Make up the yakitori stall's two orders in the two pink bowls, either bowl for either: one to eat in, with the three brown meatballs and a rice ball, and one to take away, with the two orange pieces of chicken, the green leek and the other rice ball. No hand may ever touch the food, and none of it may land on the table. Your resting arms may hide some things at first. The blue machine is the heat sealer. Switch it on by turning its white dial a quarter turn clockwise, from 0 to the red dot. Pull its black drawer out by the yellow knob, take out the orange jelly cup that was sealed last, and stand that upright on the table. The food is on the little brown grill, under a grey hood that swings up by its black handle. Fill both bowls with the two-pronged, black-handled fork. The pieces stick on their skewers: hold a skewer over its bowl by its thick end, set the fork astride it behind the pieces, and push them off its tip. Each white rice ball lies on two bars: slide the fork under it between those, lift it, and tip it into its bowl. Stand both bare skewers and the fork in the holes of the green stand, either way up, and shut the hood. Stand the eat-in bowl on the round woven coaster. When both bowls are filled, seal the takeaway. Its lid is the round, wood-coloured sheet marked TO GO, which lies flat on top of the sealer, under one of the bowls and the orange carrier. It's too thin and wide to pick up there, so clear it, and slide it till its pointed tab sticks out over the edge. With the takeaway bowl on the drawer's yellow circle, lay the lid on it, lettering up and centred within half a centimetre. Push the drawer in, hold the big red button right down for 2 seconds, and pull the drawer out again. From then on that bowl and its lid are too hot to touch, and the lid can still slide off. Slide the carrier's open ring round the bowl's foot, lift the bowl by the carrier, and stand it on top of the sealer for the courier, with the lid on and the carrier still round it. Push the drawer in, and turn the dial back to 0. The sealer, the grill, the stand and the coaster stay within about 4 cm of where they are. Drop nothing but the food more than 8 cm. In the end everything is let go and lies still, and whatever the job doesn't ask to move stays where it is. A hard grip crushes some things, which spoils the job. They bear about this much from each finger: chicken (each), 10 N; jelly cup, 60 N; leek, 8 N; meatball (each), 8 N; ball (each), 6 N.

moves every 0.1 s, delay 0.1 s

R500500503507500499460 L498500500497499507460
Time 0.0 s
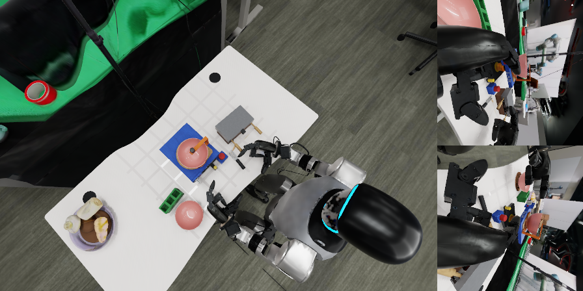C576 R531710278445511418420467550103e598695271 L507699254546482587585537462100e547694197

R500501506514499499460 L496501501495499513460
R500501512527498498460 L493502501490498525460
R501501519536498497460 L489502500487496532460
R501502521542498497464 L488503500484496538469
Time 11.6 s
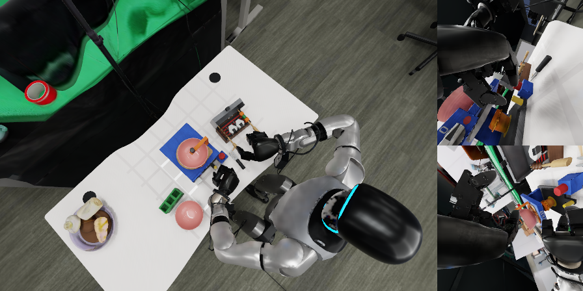C576 R524693297446561557425496434074e601667305 L499724273450562560415481450032e504669212

hold
hold
L494506506
L489512512
L483516514500499501500
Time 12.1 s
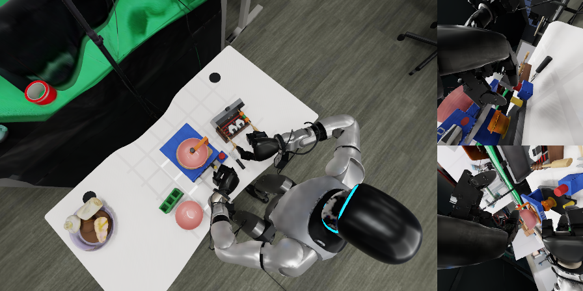C576 R524693298446561558425496434074e601667305 L499726275452562562415482451032e505671214

L480515510499498502500
L484509504499497502466
L489504500499498502466
L494501498499499501478
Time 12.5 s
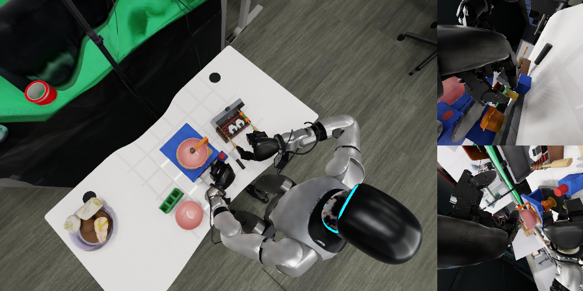C576 R524693298446561558425496434074e601667305 L494729278449561561416481449015e509675220

L500501499499501500488
L500501499499500500488
L500501499499500500488
L508501492499503500490
L517501485499505500490
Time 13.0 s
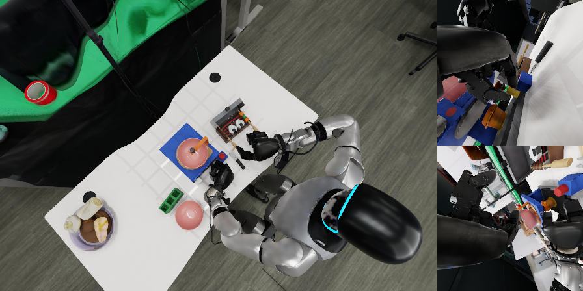C576 R524693298446561558425496434074e601667305 L495729278450562561416482449015e508675218

L525501478499507501490
L529501475499508501490
L531501473499508501490
L532501473498509500490
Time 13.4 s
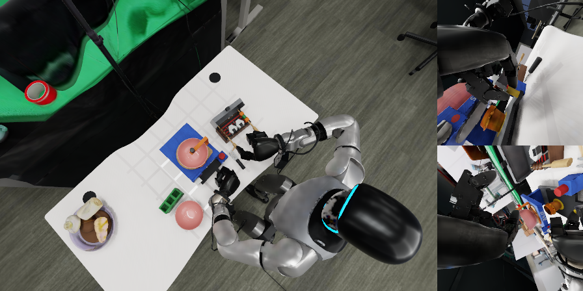C576 R524693298446561558425496434074e601667305 L503729270454562564412481456015e506673211

L532501472498509500490
L532502472499509500490
L531502474499508500490
L529502475499508500490
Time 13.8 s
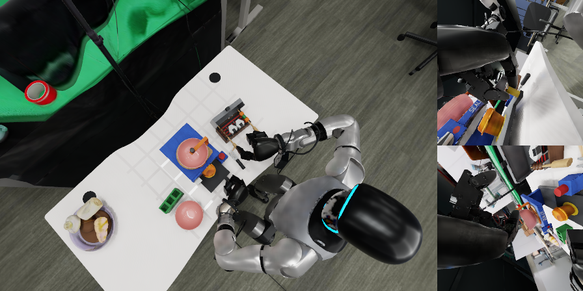C576 R524693298446561558425496434074e601667305 L512729261459563566409480463015e505671205

L524502480498507499490
L519502484499506499490
L515502487499504499490
L514502488499504499490
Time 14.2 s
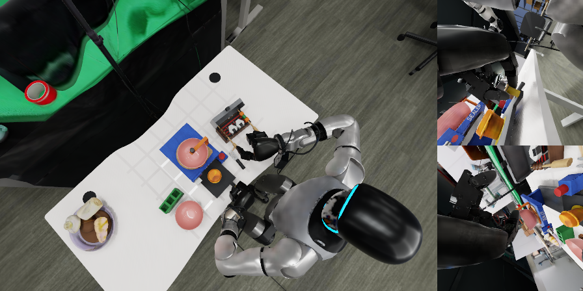C576 R524693298446561558425496434074e601667305 L517729257463563568407480468015e505670203

L512502491498503499490
L509502494
L507502495499502499523
L506502496499502499523
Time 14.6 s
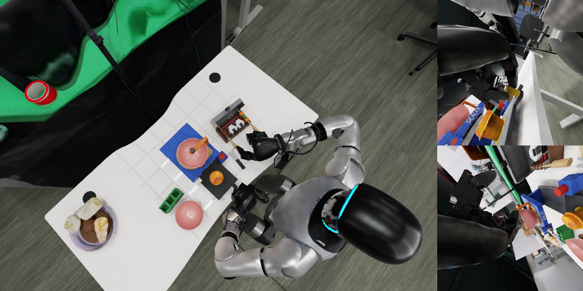C576 R524693298446561558425496434074e601667305 L519729255463563568407479469015e505670202

L506502496499502499516
L505501497500501499511
L505500498500501499508
L503500498500500499507
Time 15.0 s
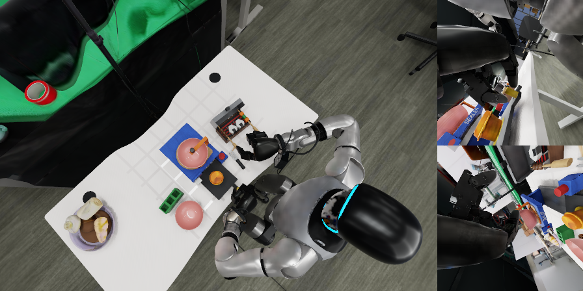C576 R524693298446561558425496434074e601667305 L520730255464564568407479471026e505670202

L501500500500500500506
L499500500500500500505
L500500500500500500505
L500500500500500500505
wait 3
L503493493
L507486485
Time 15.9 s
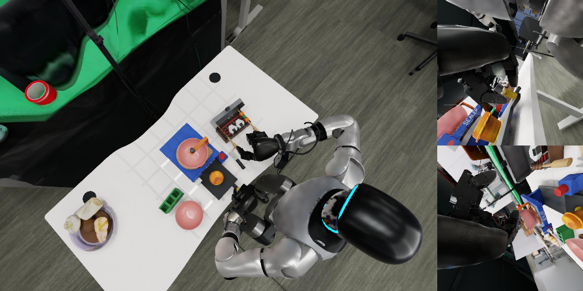C576 R524693298446561558425496434074e601667305 L520729253464564568407480470028e505669200

L507482483501497497500
L506483485502493493500
R492505490495501497500 L495486484503483486500
R484511479491502494500 L487488481502474480500e505493480
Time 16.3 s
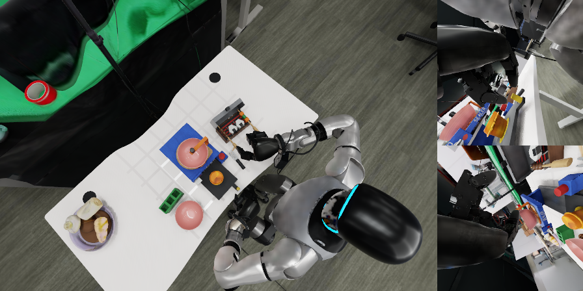C576 R523693297446562558425496434074e598669304 L521724247463566565408486462029e505665194

R473523463484504488500 L477488480502468476500e506492479
R467532454480506483500 L472488480502465475500
R462537447478506480500 L469491477501464474500
R462540447478506478500 L467490479502463474500
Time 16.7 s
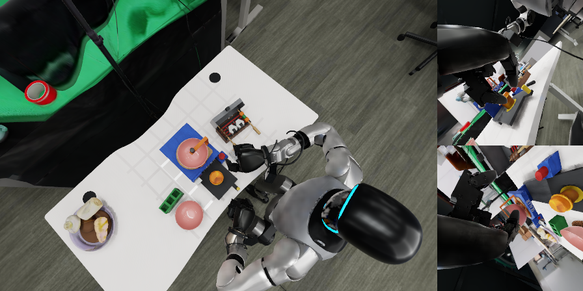C576 R510701280458580543421492439074e583679299 L512720238460577550431510429029e507661187

R467539454480507479500 L467491479502463474500
R471537462483507481500 L467492479502463474500
R481530476488506485500 L467493479503463474500
R486524484491505489500 L466494478503463474500
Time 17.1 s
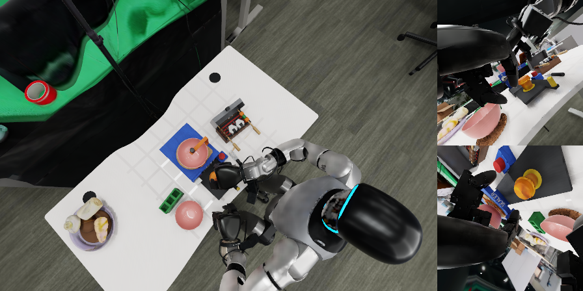C576 R499712264480595526416497447074e567684288 L500717230465587534474526407029e509656181

R493513493495502494500 L467496478504463474500
R496505495498500498500 L467497479504463474500
R499499497 L466500479504463474500
R499498497 L465502479505463474500
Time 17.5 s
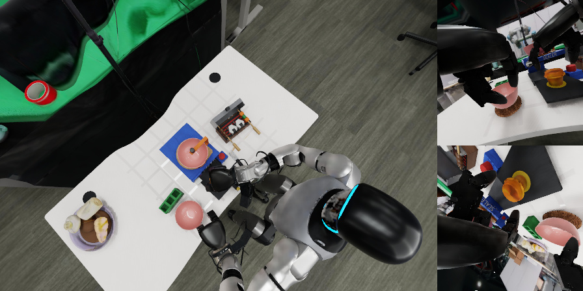C576 R498716264487596523414500449074e563684285 L489717222481595524525528407029e510652179

R499497496 L468504482505468478500
R499497496 L470505485505472482500
R499497496 L476504490503479488500
R499498496 L481504494503484491500
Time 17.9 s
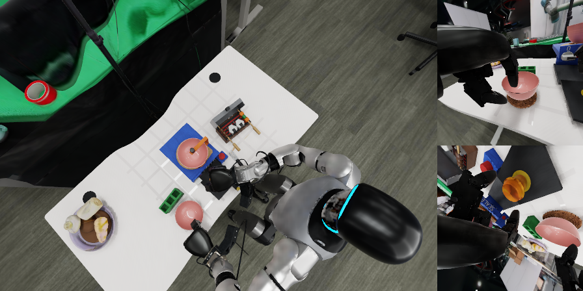C576 R498716263486596523414500449074e563684285 L481720217497597524561521423029e510652179

R500499498 L487501496502491496500
L490498498502495499500
L493497499
L494497500
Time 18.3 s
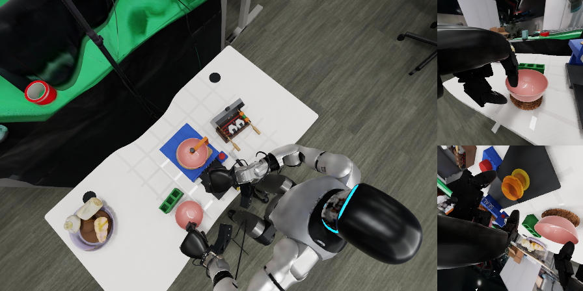C576 R498716262485596522415499448074e563684284 L479721216500597525567518428029e509653180

L495497500
L495497500
L496498500
L497499499
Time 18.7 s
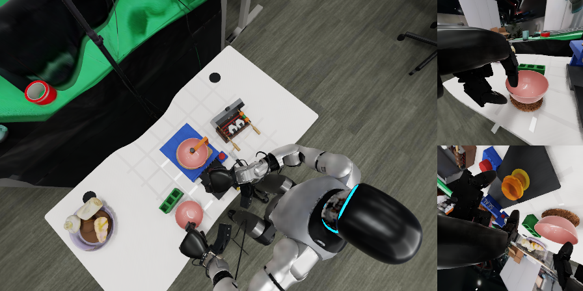C576 R498716262485596523415499448074e563684284 L478720216499597526568519429029e509653180

hold
hold
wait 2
R499508502 L501509503
R498516504 L501519506
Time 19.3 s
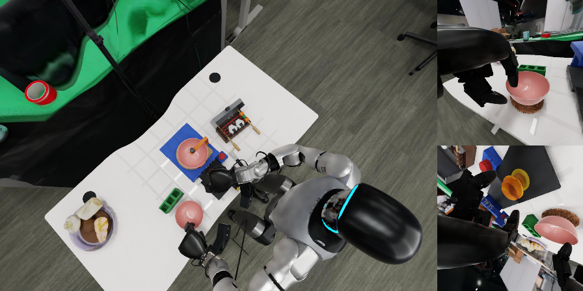C576 R497716262485596523415499448074e563684284 L477721217499597526568520429029e509654181

R497523505 L500523506
R497524503 L497521503
R498523502 L497512500499500501470
R498521502 L497504500500500501470
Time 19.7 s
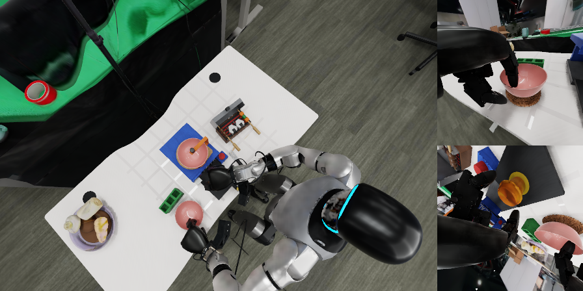C576 R496723265485596523414499448074e563685283 L478728219500597526568519429021e508659183

R500514500499500499460 L499500499500500501480
R501508498499500499460
R501503497499500500460
R501502497499500500460
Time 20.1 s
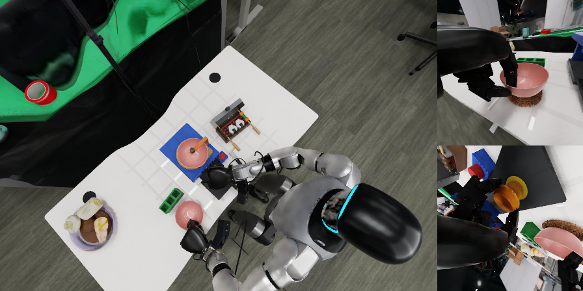C576 R496726266485596523414499449051e562685282 L477728218499597526568520429002e508660183

R501502497499500500460
R501502497499500500460
R501502497499500499460
R501502497
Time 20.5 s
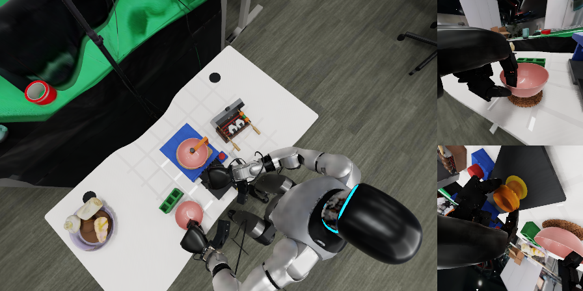C576 R496726266485596523414498449051e562685282 L477728218499597526568520429002e508660183

R502502498
R501502498 L501490501
R501502498 L501480501
R502502498 L501475502
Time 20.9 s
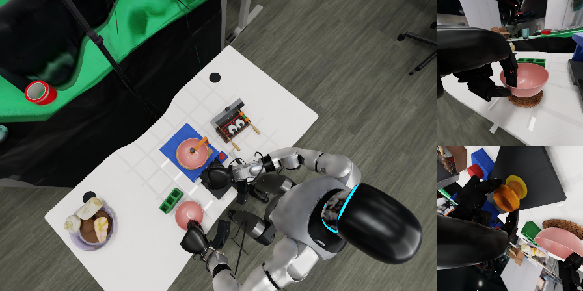C576 R496726266485596523414498449051e562685282 L477725218499597526568520429002e509658182

R502502498 L501477503
R502502498 L501486503
R502502498 L500493503
R502490498 L499497503
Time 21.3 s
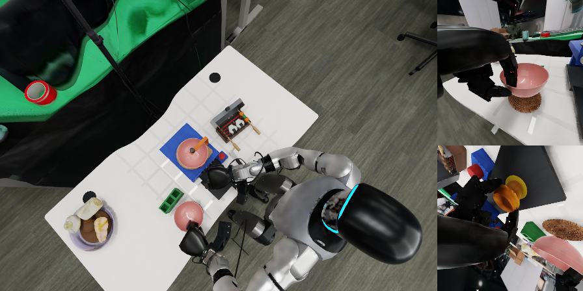C576 R496726266485596523414498449051e562685282 L478720218500597525568519429002e509653180

R502478498 L497497502
R501471499 L497497501
R499471507 L498498501
R498480509 L498499501
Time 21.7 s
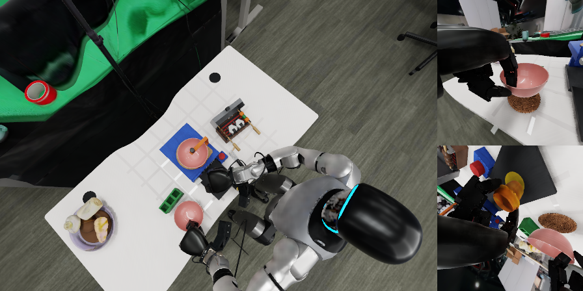C576 R497719262487597521415500447051e562685283 L478720218499597526568519429002e509653180

R497488508
R498495509
R498496510501502502490
R498496510501502502490
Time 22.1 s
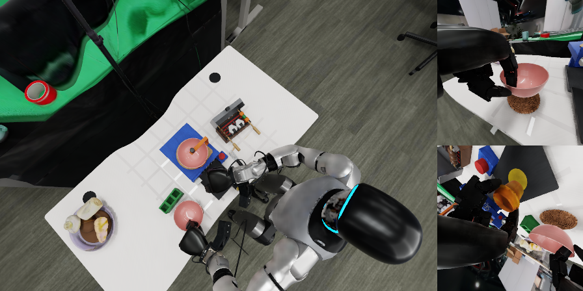C576 R497717262486597520415499447051e562684284 L478720219499597526568520429002e509653180

R498496510
R498497507
R498498504
R499498502
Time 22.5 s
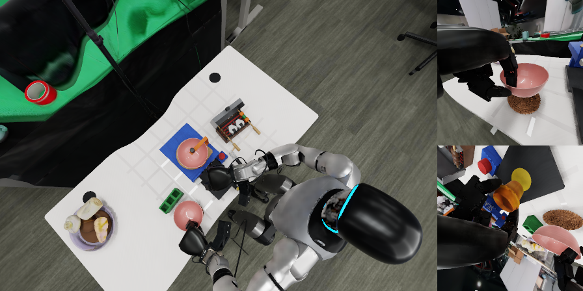C576 R496717264485597521414499448051e563684285 L477720219499597526568520429002e509653180

hold
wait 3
R509502508 L512499507500506500500
R519503515501499500490 L523499515500512499500
R536504525 L541498525500519500500
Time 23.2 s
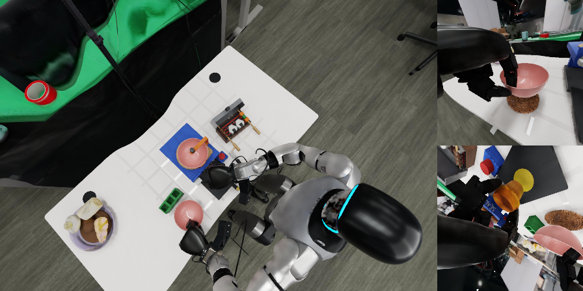C576 R499717268486596523414499449051e567684288 L480719221501596527564520426002e509653181

R546503530499498499490 L551498530500522500500
R554502534 L554498538500524500500
R554499531498497501490 L552497543500524501500
R556500532 L542498545499521501500
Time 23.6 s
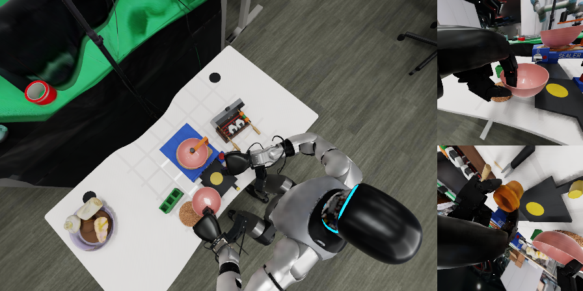C576 R518720282488596524414502449051e584682297 L497718234508596526542521412002e507655183

R556500531498499502490 L532499544499518501500
R555500533498501501490 L518501535499512500500
R554499536499502501490 L509502526499508500500
R552499541499505501490 L502501513500504500500e500508505
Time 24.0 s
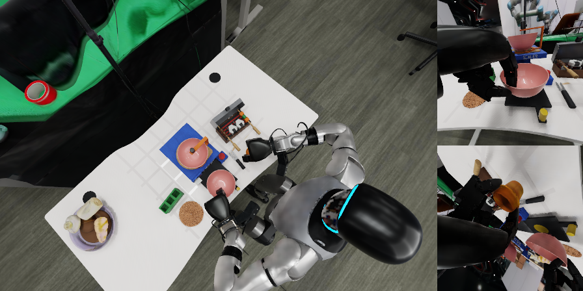C576 R539720296489596524413502450051e603672301 L505719248512596524527520406002e505659189

R550500546498507500490 L500499506e501505500
R545503554498511500490 L501498502
R542506560498514500490e510487498 L502498502
R535508559499516500490e503499499 L502498501
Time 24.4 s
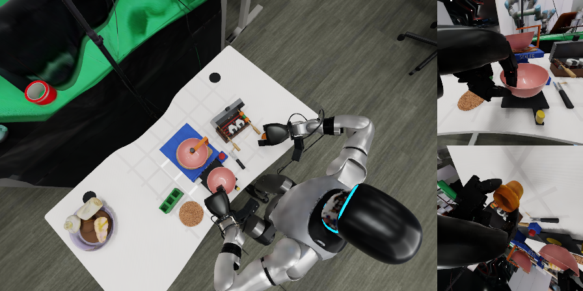C576 R554721313490597523409500459051e611662302 L504719249512596524526520406002e504661190

R530509558500517499490 L502498502
R520510546499515499490 L503499501
R516514534498513499490 L503499501
R512520518498508498490 L503500501
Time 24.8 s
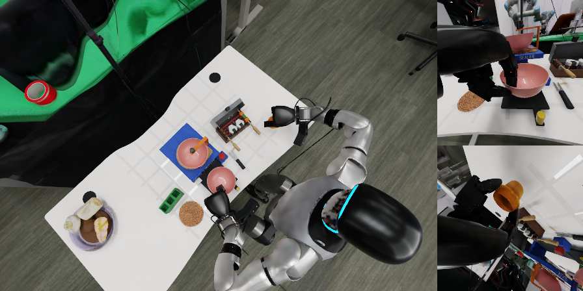C576 R560723330493596526403500474051e609664303 L504718249512596524526520406002e505661190

R511526508498504498490
R509525502499502497490
R510522501500502497490
R509514501
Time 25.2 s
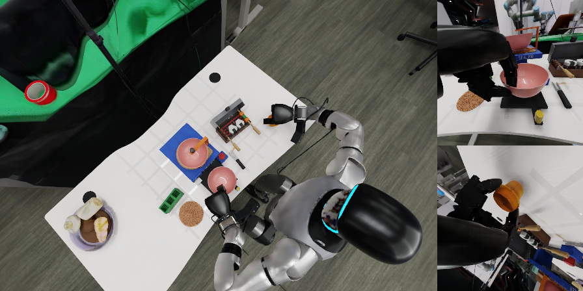C576 R561730332494597525403500477051e606668303 L505718249512596524525520405002e505661190

R507509501
R506506501499501498540
R506505499499501499540
R506505499499501498539
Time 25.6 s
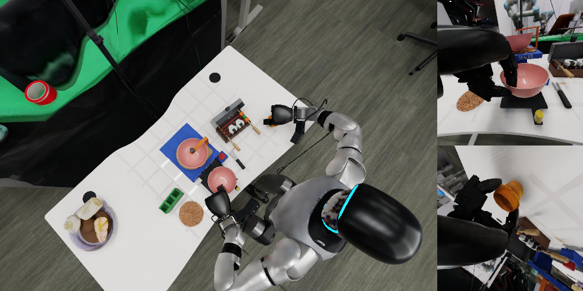C576 R561730333494596526403500477064e605669303 L505719249512596524525520405002e505661190

R507506498499501498528
R505504499499501498519
R504504499499501499512
R503503499499501499508
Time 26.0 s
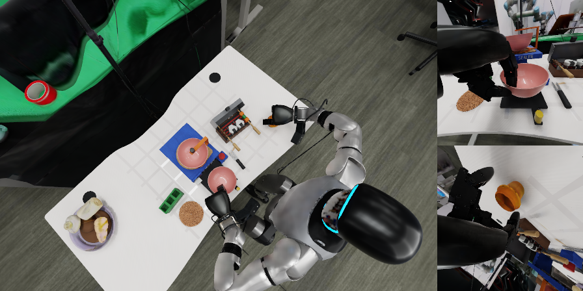C576 R562731332495597525403501477085e605670302 L505719249512596524525521405002e505661190

R502502500499501500506
R500500499500500500505
R500500500500500500505
R499499500500500500505
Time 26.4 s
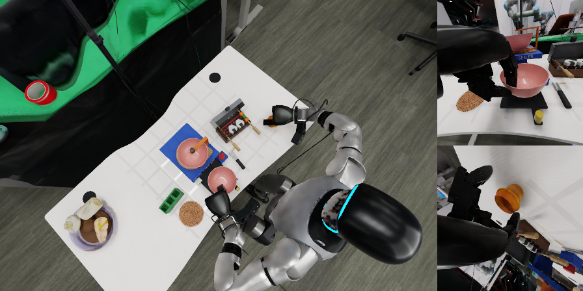C576 R563732332496597525403501478087e605670302 L505719249512596524525521405002e505661190

R500499501500500500505
hold
hold
hold
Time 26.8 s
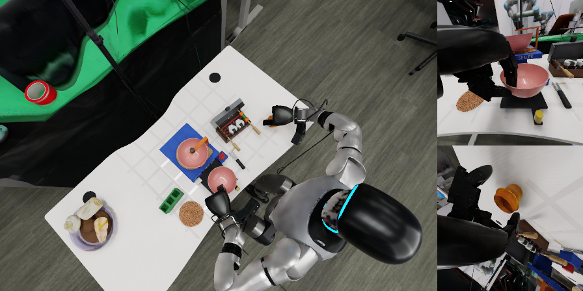C576 R563732332496597524403502478088e606669302 L505719249512596524525521405002e504661190

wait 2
R500488498 L494503504
R501476495 L489506507
R500464491 L484508509500500501500
R498458492 L481507510
R492467488501499502460 L485508508
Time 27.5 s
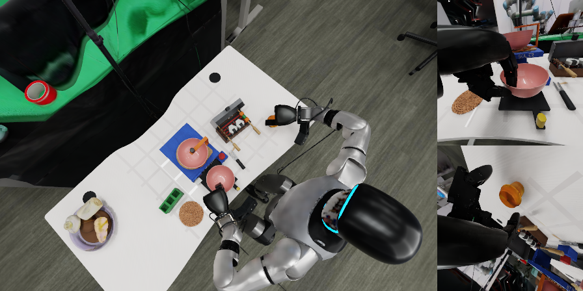C576 R564723329497597524403503478088e610663302 L502721252512596524524521405002e504663193

R487477486501497503460 L489509505
R477489475501493503460 L492505503
R471496465502489502467 L494502501
R461503454502486502478 L496500500500499501530
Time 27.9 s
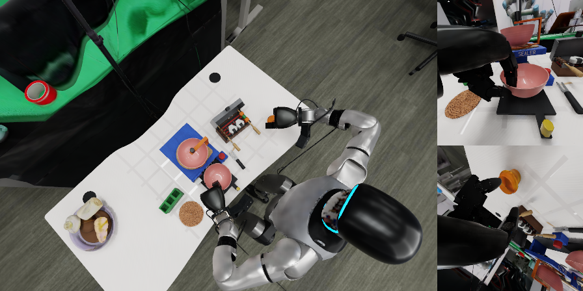C576 R558718321493597523404500471043e612661302 L500724253512596524524521405002e504664195

R455510446501483502489 L496500500500499501530
R455513443501483502500 L497499500500499500524
R457515443502484501500 L497500500499499500516
R461516443503485501500 L498499500500499500511
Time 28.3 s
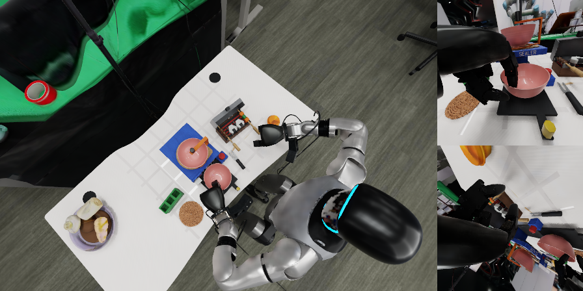C576 R542722301486597521412497453033e606671301 L499724253512596524524521405021e504664195

R463516444505486502500 L498499500500499500508
R470515449505489502500 L498499500500500500506
R475513455506491502500 L499500500500500500506
R483510467505494502500 L499500500500500500505
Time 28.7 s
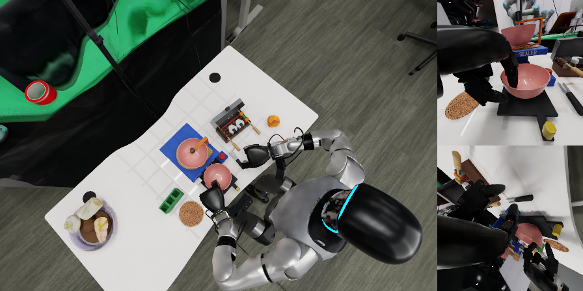C576 R531728284482596522419498442033e598681297 L499724253512596524525521405024e504664195

R487507475505495502500 L499500500500500500505
R492503485503497502500 L500499500500500500505
R495499490501498502500e498507493 L500499500500500500505
R497498494
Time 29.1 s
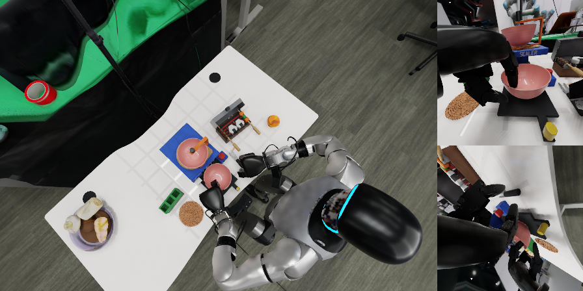C576 R528730279481595526421501439033e594685294 L499724253511596524525521405024e504664195

R496497494
R496496495
R496496494
R497496495
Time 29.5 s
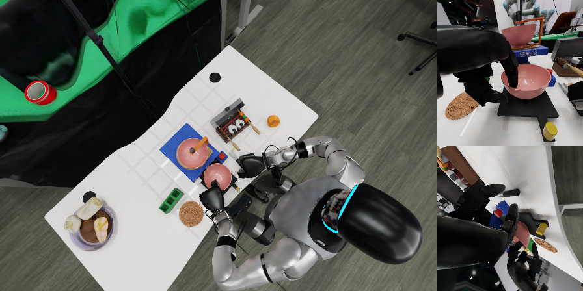C576 R528730278480595526421500438033e594686293 L499724253512596524525521405025e504664195

R498498497
R499499498
hold
hold
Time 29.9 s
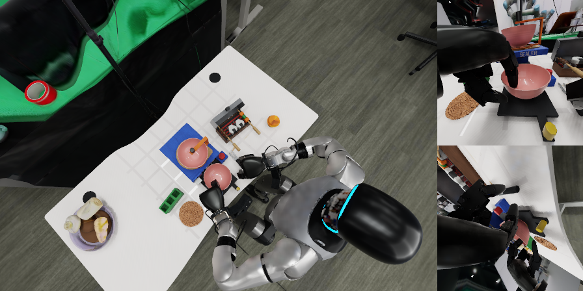C576 R527730277479594525421499438032e594686293 L499723253512596524525521405025e504663194

hold
R498506501 L499489497
R497513502 L497478495
R496518505 L496469495500500500506
R497519505 L498467498501501499506
R498517505 L491460507502501500506
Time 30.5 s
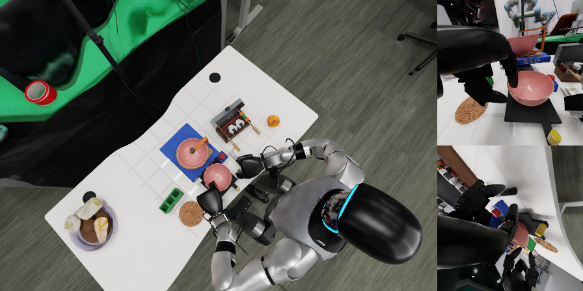C576 R526734278478594525421498439032e592687292 L496714251510597524525521405026e503657191

R499515504 L483454517503501500505
R499509503501499500469 L479452523503501500505
R500504501501499500469 L478454523
R500501500500499500482 L479463520502499499500
